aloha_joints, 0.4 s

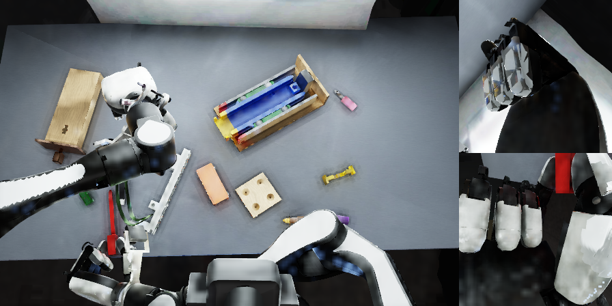R joints -44 -134 75 -118 -31 -44, 207 277 24, 49 7 -87, 17 -99 1, 16, tips 39 92 67, 40 51 74, 25 72 4, 39 72 -9, 55 69 -26. L joints 18 -70 55 71 81 -36, 468 184 129, 28 -43 -86, 86 51 2, 73, tips 24 -120 73, 30 -23 76, 17 -69 6, 32 -69 -7, 46 -70 -20. Camera 155 8 867, 29 2 -96, 0 -100 -2
[0.316, -1.226, 0.967, 1.242, 1.406, -0.627, 0.76, 0.024, -0.120, 0.073, 0.030, -0.023, 0.076, 0.017, -0.069, 0.006, 0.032, -0.069, -0.007, 0.046, -0.070, -0.020, -0.760, -2.332, 1.312, -2.062, -0.544, -0.760, 0.16, 0.039, 0.092, 0.067, 0.040, 0.051, 0.074, 0.025, 0.072, 0.004, 0.039, 0.072, -0.009, 0.055, 0.069, -0.026]

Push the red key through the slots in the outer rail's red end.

[0.311, -1.223, 0.972, 1.239, 1.398, -0.624, 0.81, 0.024, -0.119, 0.073, 0.030, -0.023, 0.076, 0.017, -0.069, 0.006, 0.032, -0.069, -0.007, 0.046, -0.070, -0.020, -0.645, -2.152, 1.100, -1.832, -0.523, -0.921, 0.00, 0.039, 0.092, 0.067, 0.040, 0.051, 0.074, 0.025, 0.072, 0.004, 0.039, 0.072, -0.009, 0.054, 0.069, -0.026]
